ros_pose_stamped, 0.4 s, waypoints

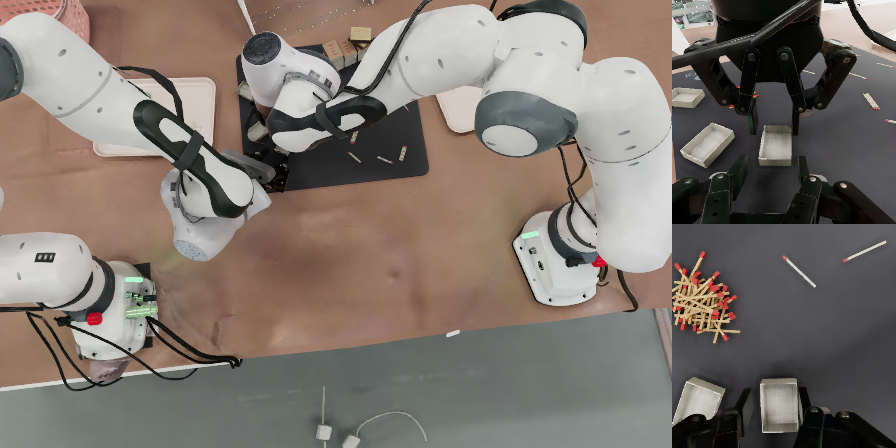R 335 85 32, 1 0 -100, -53 -85 0, 46. L 281 115 34, 73 -45 -51, -52 -85 0, 50. Camera -163 3 1040, 25 -2 -97, -11 -99 -1
right_pose: {position: {x: 0.3346, y: 0.0847, z: 0.0318}, orientation: {x: -0.962, y: 0.274, z: -0.006, w: 0.001}}
right_gripper: {position: 0.0457}
left_pose: {position: {x: 0.2810, y: 0.1154, z: 0.0342}, orientation: {x: 0.835, y: -0.236, z: 0.478, w: 0.134}}
left_gripper: {position: 0.0500}

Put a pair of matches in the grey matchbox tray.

right_pose: {position: {x: 0.2949, y: -0.0014, z: 0.0618}, orientation: {x: -1.000, y: -0.009, z: -0.001, w: 0.002}}
right_gripper: {position: 0.0166}
left_pose: {position: {x: 0.2811, y: 0.1162, z: 0.0341}, orientation: {x: 0.835, y: -0.236, z: 0.478, w: 0.135}}
left_gripper: {position: 0.0502}
